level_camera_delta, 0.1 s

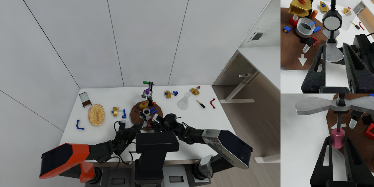R 47 731 308, -75 54 38, 48 6 87, 16. L -15 660 293, 57 24 78, 76 -52 -40, 22. Camera 831, -2 79 62, 100 2 0

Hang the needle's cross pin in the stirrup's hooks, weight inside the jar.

R499501499498501501484 L500504503496503501499
